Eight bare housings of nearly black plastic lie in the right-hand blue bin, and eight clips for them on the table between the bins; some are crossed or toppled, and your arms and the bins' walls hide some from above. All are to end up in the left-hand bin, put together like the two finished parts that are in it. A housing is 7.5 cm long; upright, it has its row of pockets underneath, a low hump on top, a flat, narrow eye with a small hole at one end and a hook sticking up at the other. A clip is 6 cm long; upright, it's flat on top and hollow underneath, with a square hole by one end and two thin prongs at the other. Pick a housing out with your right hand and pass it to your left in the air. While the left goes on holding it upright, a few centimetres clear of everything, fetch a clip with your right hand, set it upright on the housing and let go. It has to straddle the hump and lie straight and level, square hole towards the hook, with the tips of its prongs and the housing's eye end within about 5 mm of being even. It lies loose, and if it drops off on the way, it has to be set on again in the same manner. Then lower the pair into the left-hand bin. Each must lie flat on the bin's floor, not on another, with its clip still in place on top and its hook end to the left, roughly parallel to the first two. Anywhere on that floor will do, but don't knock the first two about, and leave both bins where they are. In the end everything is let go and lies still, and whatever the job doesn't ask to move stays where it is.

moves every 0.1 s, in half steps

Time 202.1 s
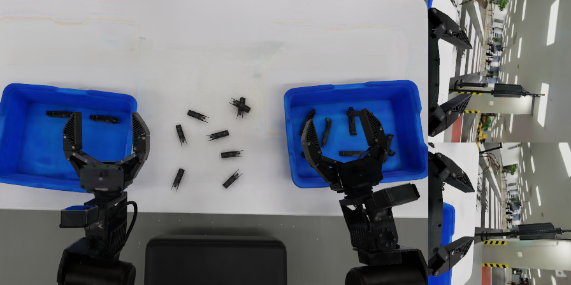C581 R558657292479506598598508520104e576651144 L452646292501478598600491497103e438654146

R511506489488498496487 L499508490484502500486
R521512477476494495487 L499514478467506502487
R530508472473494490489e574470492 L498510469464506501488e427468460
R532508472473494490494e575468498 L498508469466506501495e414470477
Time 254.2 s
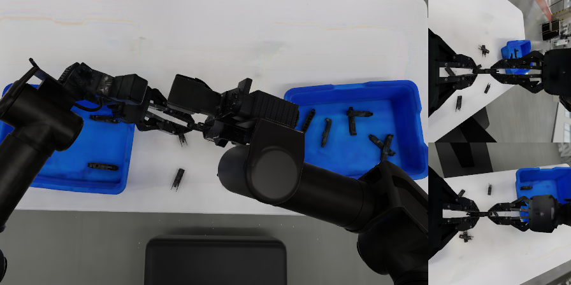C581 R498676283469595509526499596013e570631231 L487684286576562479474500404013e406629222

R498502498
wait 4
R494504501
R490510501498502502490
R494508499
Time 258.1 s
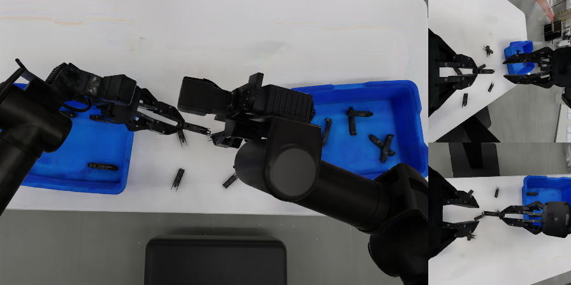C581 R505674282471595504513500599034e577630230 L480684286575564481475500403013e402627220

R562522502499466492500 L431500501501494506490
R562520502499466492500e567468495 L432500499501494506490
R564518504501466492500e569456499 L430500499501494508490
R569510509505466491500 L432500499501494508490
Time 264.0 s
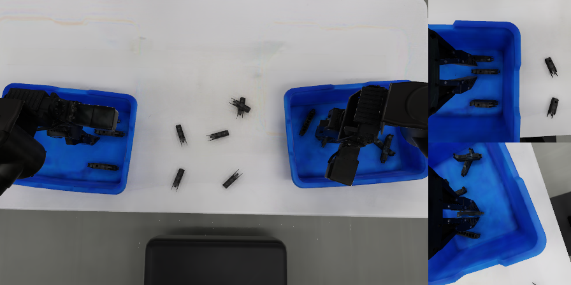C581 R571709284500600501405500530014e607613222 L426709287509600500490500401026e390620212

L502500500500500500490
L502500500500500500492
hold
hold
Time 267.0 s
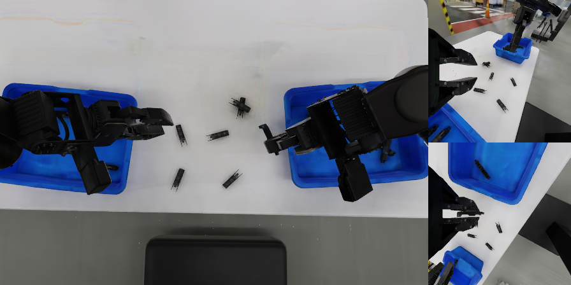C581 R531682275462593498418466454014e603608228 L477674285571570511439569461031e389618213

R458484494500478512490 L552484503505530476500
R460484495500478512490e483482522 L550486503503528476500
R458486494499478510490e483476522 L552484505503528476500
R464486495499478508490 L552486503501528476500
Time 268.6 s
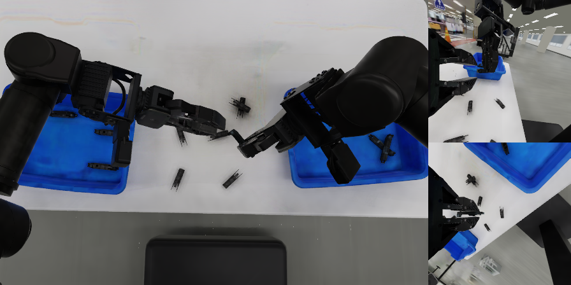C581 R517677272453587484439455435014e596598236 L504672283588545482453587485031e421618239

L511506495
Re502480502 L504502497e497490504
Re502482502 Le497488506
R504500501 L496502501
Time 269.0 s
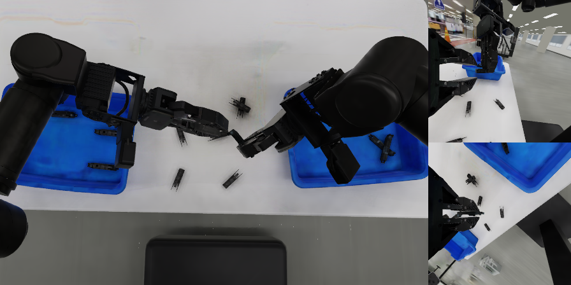C581 R517677272453587485439455435014e596596237 L505672282588544482453587485031e420617239

hold
hold
hold
hold
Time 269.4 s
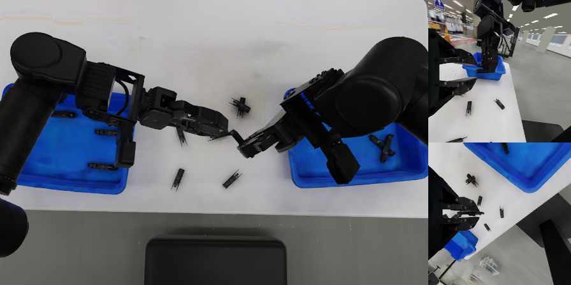C581 R517677272453587484439455435014e596596237 L505672282588545482453587485031e420617239

hold
hold
hold
hold
L512504500498498500500
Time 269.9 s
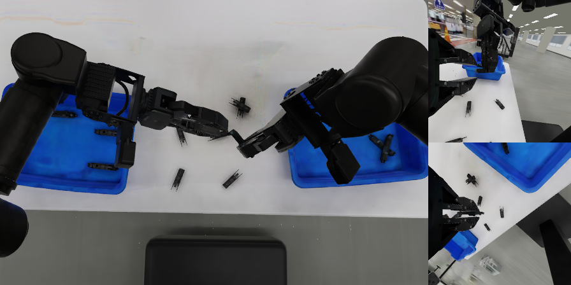C581 R517677272453587485439455435014e596596237 L506672282588544482453587484031e421618239

L524510501
L529516496496500501500
L525514495
L515510496
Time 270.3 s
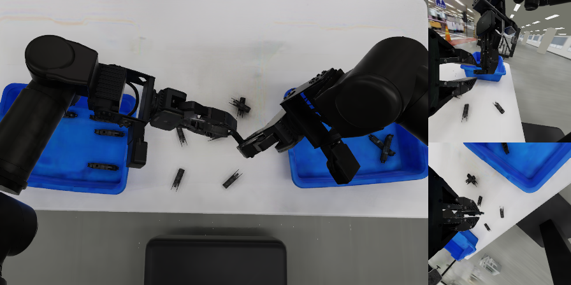C581 R517677272453587485439455435014e596596237 L510674282588544482453586482031e424618239

Re502484502 L511508495
Re502484502 L508504497
R504502501 L504502499e497492504
L502502498500500500469e496492503
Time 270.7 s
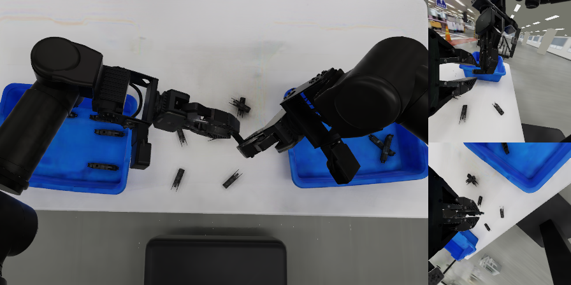C581 R517677272453587485439455435014e596594237 L511675282588544482453586482027e424619239

L498502500502500500469
L500500500500500500478
L502500500500500500487
L502500500500500500487
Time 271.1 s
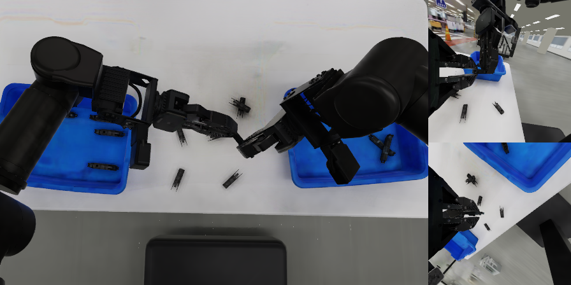C581 R517677272453587484439455435014e596594237 L511675282588544482453586482013e423618240

L502500500500500500487
R500500500500500500517
R500500500500500500517
R500500500500500500515
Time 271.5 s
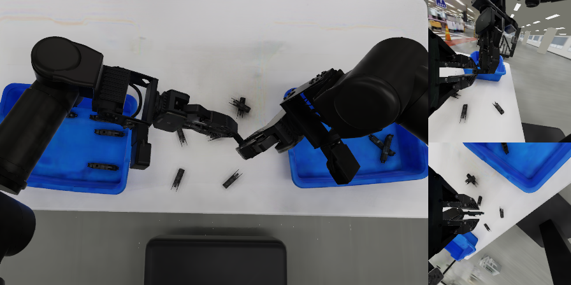C581 R517677272453587484439455435026e596594237 L511675282588544482453586482013e423618240

R500500500500500500507
hold
hold
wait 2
R506490503
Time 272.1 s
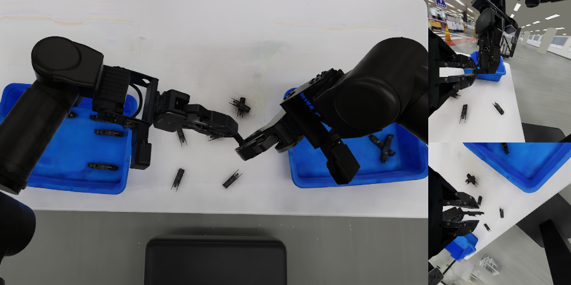C581 R517677272453587484439455435030e596594237 L511675282588544482453586482013e423618240

R511478506
R517466506
R521458509
R527444508 L498500500497492506490
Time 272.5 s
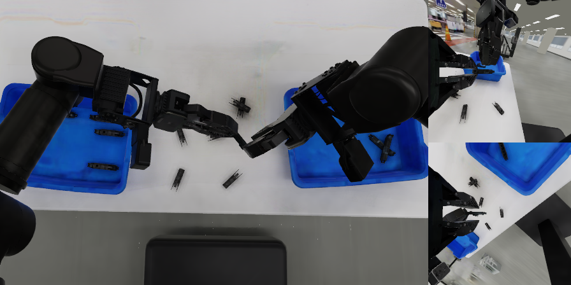C581 R521670273453587484439455435030e598590236 L512675282588545483453586481013e422618239

R529434506 L496502497495484509490
R530430504e520446487 L490508487492482511490
R532430502e520442487 L496506483490482511490e436498465
R538434505 L498502486490482511490e445494471
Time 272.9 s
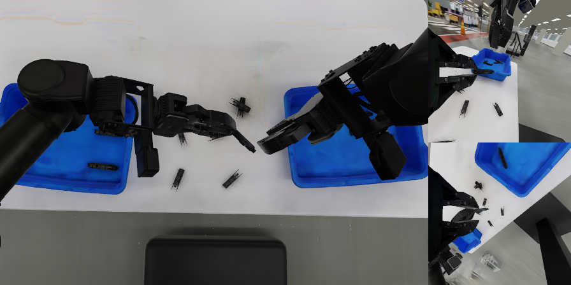C581 R527657273452587484439454435030e602581234 L510675283586551494450581469013e409619232

R536434503 L496504485490484511490
R512476498501514492500 L496502485487478510490
R493518495500530486500 L494504487484474514490
R490544485494534483500e505484495 L494502483482474512490
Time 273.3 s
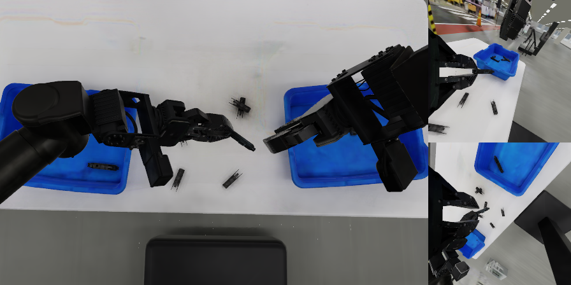C581 R528654272456589490428459444030e604577232 L509676282581559503450572452013e400618226

R494546483492534483500e505484493 L494500485483472510490
R494544485492534483500 L486504482481472510490
R492544483492534483500 L485504478481472508490
R488544482492532483500 L481506477481472508490
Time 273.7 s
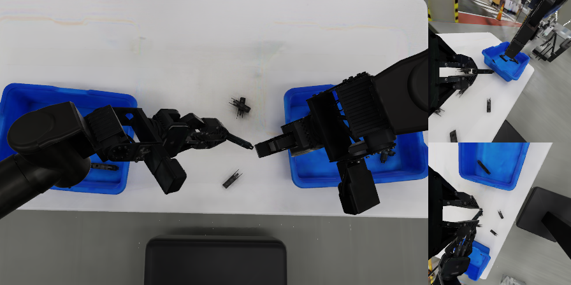C581 R526662270465594496412466467030e604576231 L506677280575565512458561432013e393617220

R487542480490532485500 L477506473479472505490
R485542480488532486500 L477506475479472503490
R487544478487534488500 L475506476480472501490
R485546478487534488500 L477506475478472499490
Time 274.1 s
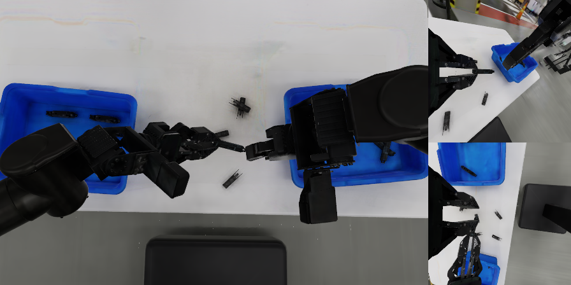C581 R523669268473596497404472490030e604577232 L501679276571568517471550418013e389616215

R485546476485532488500 L475506476478472499490
R483544478483532490500 L475506476478472497490
R485544480483532490500e489534511 L474506480480470495490
R485544480483532492500e489538511 L475508478481470493490e482504465
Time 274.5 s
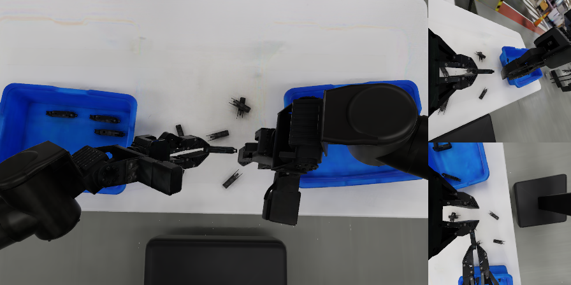C581 R521679265480598492404482520030e601582234 L495680272568570522495534406013e385614209

R477542477483534494500 L475506476481472493490e484504466
R481542479485534494500 L475508478481470491490
R481542479484532496500 L474506480481470489490
R481542479482532498500 L473508478481472487490
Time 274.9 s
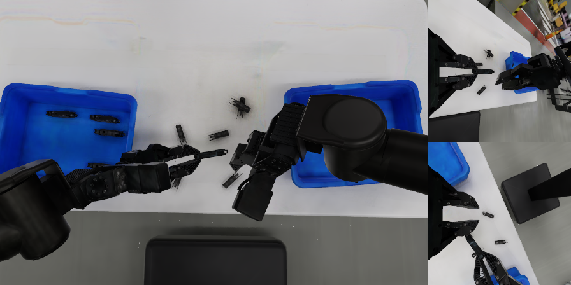C581 R517687261481597486412489546030e598588236 L490682268568568527518520404013e381614202

R480542481482534498500 L472508480483472488490
R480540483482534498500 L472508480484470486490
R482536485484530500500 L476506481488474486490
R485524490490520501500 L484506486493484491490
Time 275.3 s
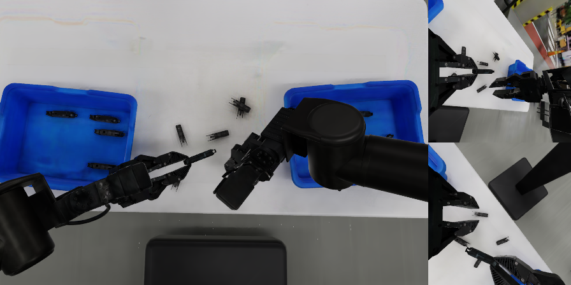C581 R514694258479596480423496564030e596593237 L485683265568565533537509407013e378611196

R491522493494512501500 L491504489495488493490
R491522495496508501500 L493502493495490493490
R495522495496506501500 L491502493495492493490
R494516497496506501500 L491502495497492496490
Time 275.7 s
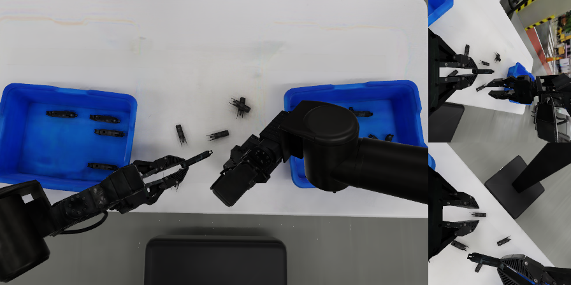C581 R513698257476595478428498570030e595597237 L483684264569563536544503410013e376609194

R494516497496506499500 L493504495499492496490
R492516497498506500500e496522497 L495500493499494496490
R493514495498504502500e499522496 L493502491497494496490
R495512495496504501500 L495502493496494497490
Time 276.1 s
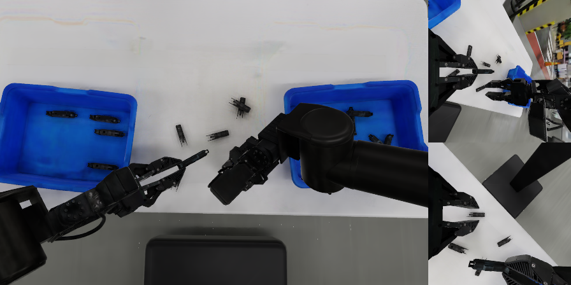C581 R513701257476594477431500572030e594599237 L482684263569561539549501413013e376608192

R498506500 L499502496
hold
hold
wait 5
R498518498
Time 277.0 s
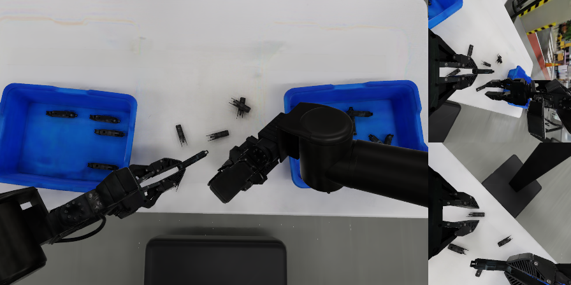C581 R512702257475594477432500573030e594600237 L482684263568562539550500413013e376608192

R496534497
R499536496
R501530496
R502520500
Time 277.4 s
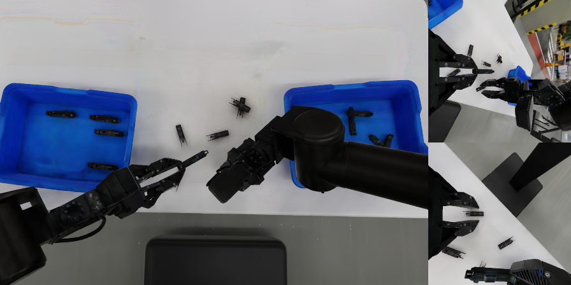C581 R511707257475594477432500573030e592603237 L482684263568562539550500413013e376608192

R502516498
R502508500
R502504498
R502502500502500500470
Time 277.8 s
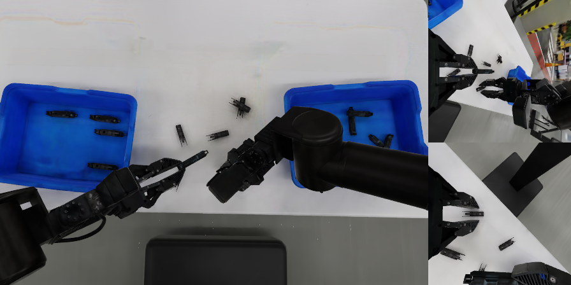C581 R511709257475594477432500573026e592604237 L482684263568562539550500413013e376608192

R502502500502500500470
R502502498500500500479
R502502500500500498488
R502502500500500498488
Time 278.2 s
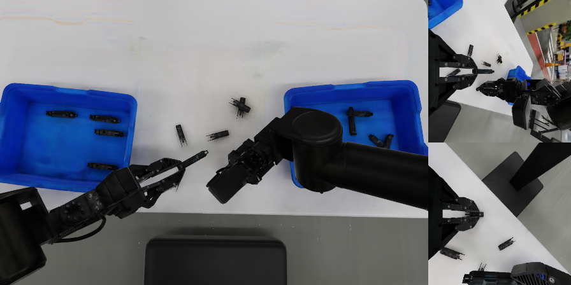C581 R511709256475594477432500573013e592604237 L482684263568562539550500413013e376608192

R502502500500500500488
R502482500
R504464503
R500440518502506500490
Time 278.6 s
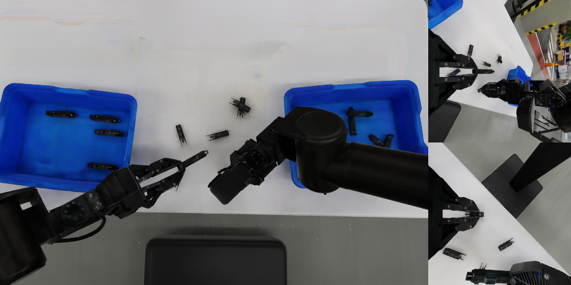C581 R513705256476594476432501574013e593602237 L482684263568562539550500413013e376608192

R500428532502510500490
R498442528502508502490
R498444530504508503490e515484494
R502438531502512500490
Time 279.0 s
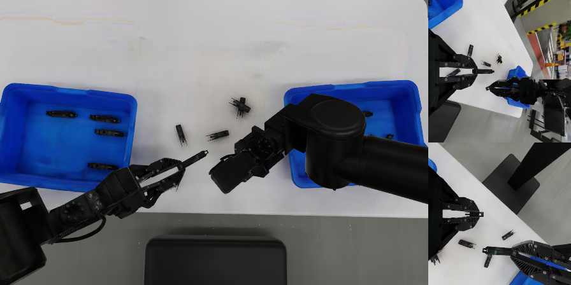C581 R514694261475594479438501578013e596597236 L482684263568562539550500413013e376609192

R498436534502512500490
R498436534502510500490 L529500506
R500434532502510502490 L559500512
R501434534504510503490 L575492516
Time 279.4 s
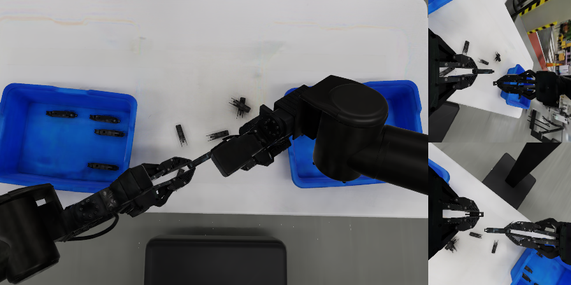C581 R515683267473594481444501583013e598592236 L489685264568562539550500413013e379614195

R501438534504510501490 L568492519
R500442530502508500490 L560496518
R499448526502508500490 L550496515
R499456524502508500490e504494497 L541498511
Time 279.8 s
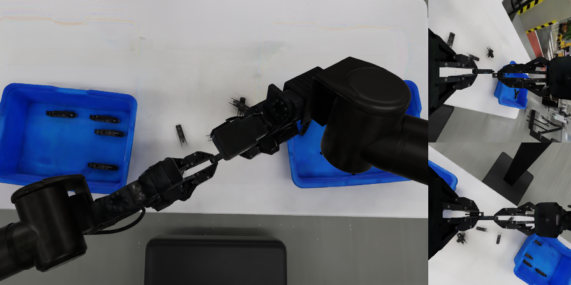C581 R516673272473595483450501586013e599588236 L501684266568562539550500413013e385622201

R498470514e504500497 L525498509
R492496503 L511500506
R490514497
R489516494
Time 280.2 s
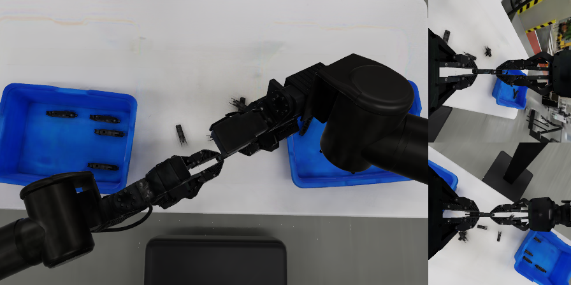C581 R515672273472595484451500587013e599589236 L503684267569562539550500413013e387624203

R491514495
R490512497
R490512497
R490512497
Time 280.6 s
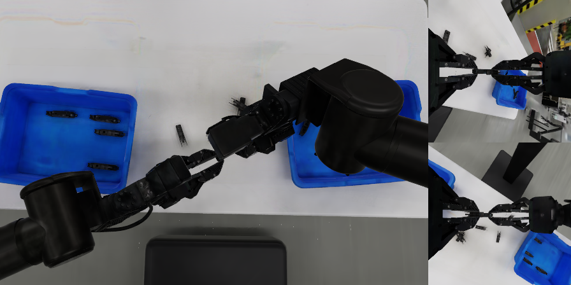C581 R514675272472595484451500587013e598591236 L503684267568562539550500413013e387624203

R492510497
R494506499
hold
R496498499
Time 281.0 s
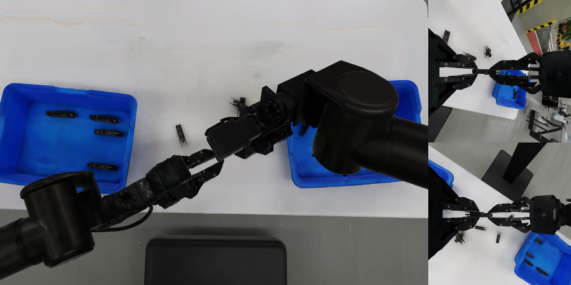C581 R513676272472595484451500587013e597591237 L503684267568562539550500413013e387624203

R496498499
R496498499
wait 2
R492500499
R486502496498500502490
R490502497
R496504499
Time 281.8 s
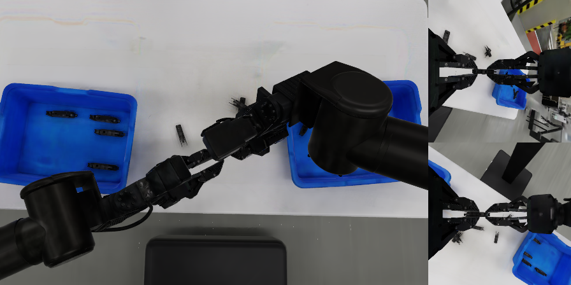C581 R512677272472594483451501587013e596592237 L503684267568562539550500413013e387624203

R494506499
R494508497
R498506500
R502506500
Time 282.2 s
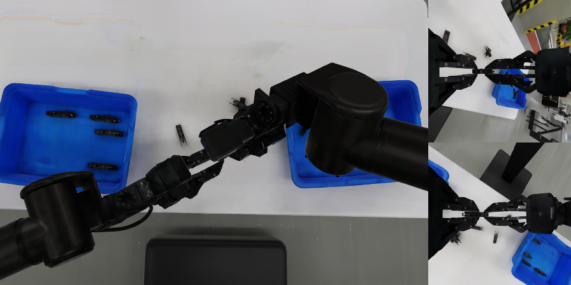C581 R510678271471594483451501587013e596593237 L503684267568562539550500413013e387624203

R502508500
R500506500
R500506500
hold
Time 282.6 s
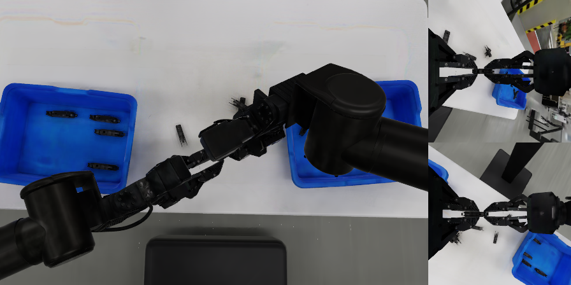C581 R510679271472594483451501587013e596593237 L503684267568562539550500413013e387624203

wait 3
R502500500498500500522
R502500500498500500522
R502500500500500500519
R500500498500500500508
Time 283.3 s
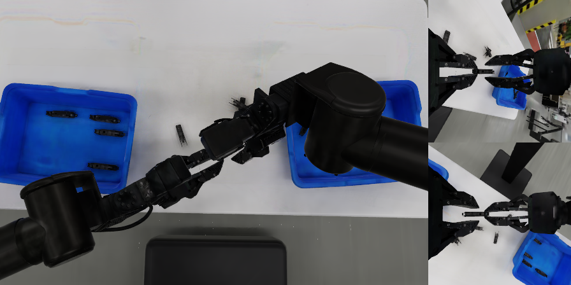C581 R511679272472594483451501587032e595593237 L503684268568562539550500413013e387624203

hold
hold
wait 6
R504488503
R506478503
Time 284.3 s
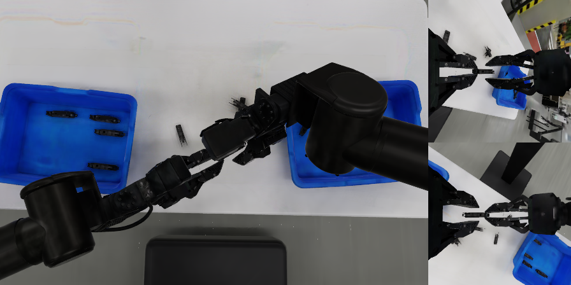C581 R511678271472594482451502587034e596592237 L503684268568562539550500413013e387624203

R509462509
R511452511
R524474519504494499500 L469498504500506502490
R534502521504488497500 L440494508499510504490
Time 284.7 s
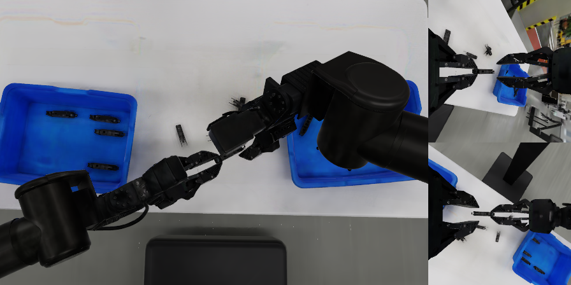C581 R515673274473595483448501585034e598590236 L500683267570562536546499411013e386622202

R543522522503486494500 L418494521501510506490
R530516516503490496500 L450494515499506504490
R530512516503492496500 L447496517499506504490
R538512517505486495500 L438494512499510504490
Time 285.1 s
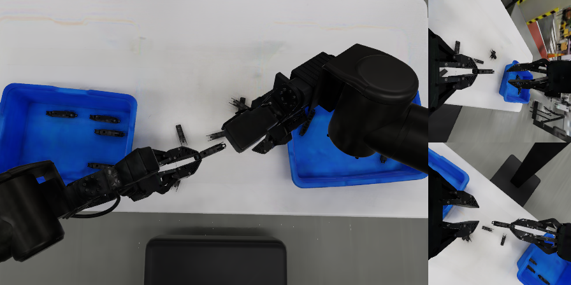C581 R522676277478596482441501581034e599590236 L489682268571564530540499408013e380614200

R547516522505486495500 L416496523501510506490
R530510516503492496500 L448496515501506504490
R532508516503492496500 L445498517501506504490
R538510517504484497500 L438494512499510504490
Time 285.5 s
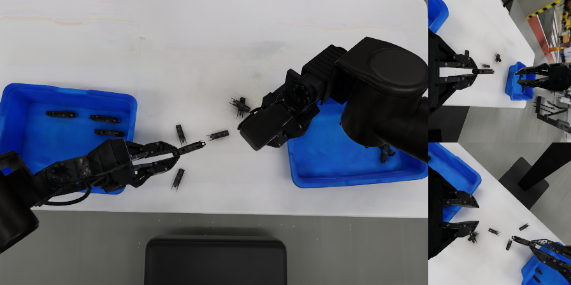C581 R528678280481597483435501576034e599590235 L479681270572565525534499406013e377609197

R547512524507484495500 L416496521499510508490
R532508516504492497500 L448494515501506504490
R530506516503490496500e504512497 L447496517501506504490
R540506519505486495500e503512496 L436496512499510504490
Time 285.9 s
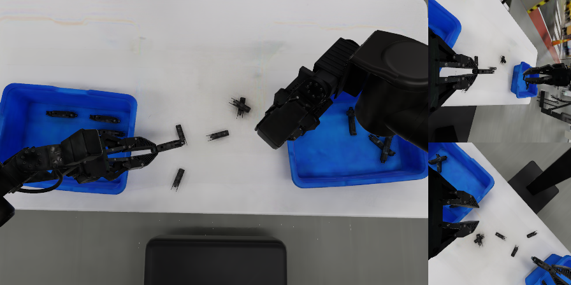C581 R537680284487598484427501569034e600591235 L466680272572567518526499403013e375604195

R545510524506486497500 L416496521501510506490
R530506516504490499500 L445496517501506506490
R530508514503490496500 L448496515501504506490
R536512517504486497500 L436494512499510504490
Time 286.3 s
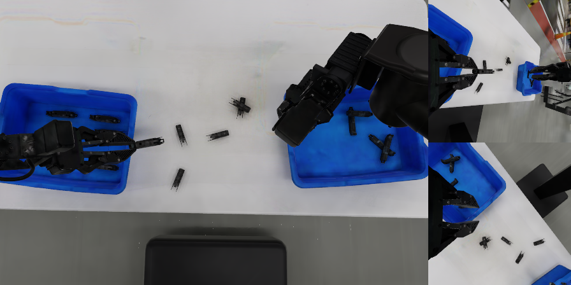C581 R544681287490599487422500562034e601592234 L454679274571570513519499402013e374601195

R543516522504486497500 L417494519501510506490
R528512514503492496500 L445496517501506504490
R524518513504492497500 L446500515501506504490
R526526514504486499500 L436502514501512506490
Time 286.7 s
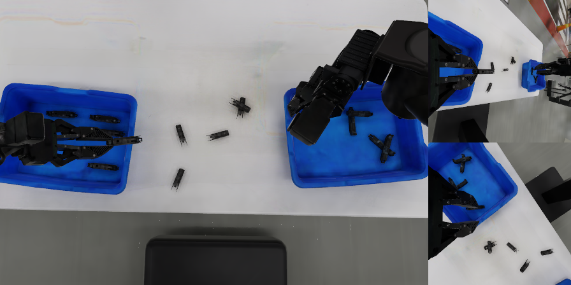C581 R551684291493599489417500556034e600593235 L442678275569572507511500401013e374601195

R536532515504488497500 L423504518501512508490
R532538514504490497500 L439526516501514506490
R527544512502490498500 L452550514501518508490
R525544509502490498500 L460558509499518508490e528556530
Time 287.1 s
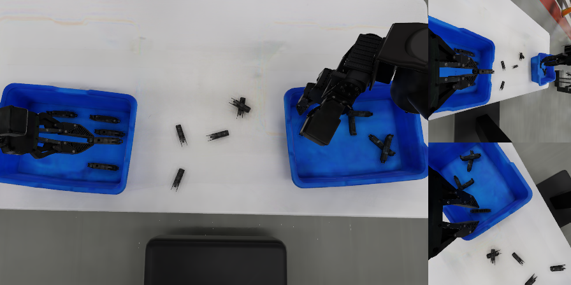C581 R558692294495600492413500549034e598596236 L431685277566575499498500400013e377606199

R515526506502494498500 L475534509499508504490e518538517
R510520503 L483530506500502502490
R505522505500496500500 L486536502501506504490
R508524503 L488536502500506502490
